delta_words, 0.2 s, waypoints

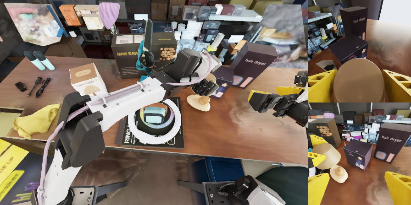R 380 296 238, -15 35 92, 99 0 16, 93. L 227 347 346, 85 35 40, 43 -1 -90, 75. Camera 548, 1 84 54, 100 -1 0

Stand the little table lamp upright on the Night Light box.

R right 0 tipaway 0 open 1 L left 3 up 48 near 1 tipaway 3 tipright 3 close 41
